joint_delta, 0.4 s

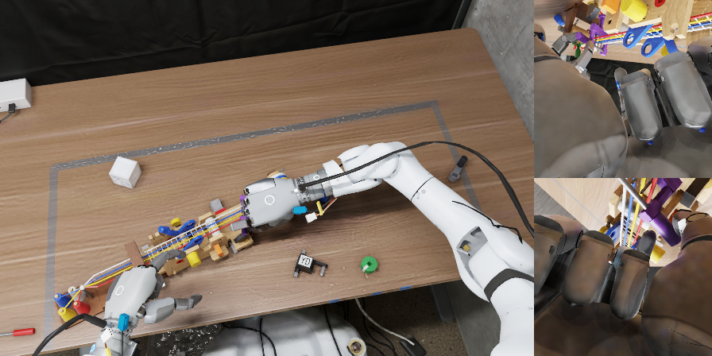R joints -12 -33 -50 -75 -92 60 -36, 468 50 103, 21 43 -88, -13 -88 -46, 22, tips -61 -147 231, -57 -176 231, -30 -145 134, -9 -147 131, 10 -153 122. L joints 104 31 -18 -129 26 -16 -11, 358 184 151, 19 -64 -74, 97 22 7, 78, tips -72 124 225, -73 218 225, -30 153 127, -9 155 123, 10 161 115. Camera 47 80 1131, 46 -9 -88, -19 -98 0

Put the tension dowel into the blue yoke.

R496493506487510504510509t499503501i499497501m500500500r500500500 L500500500500500500500502t500500500i500500500r500500500
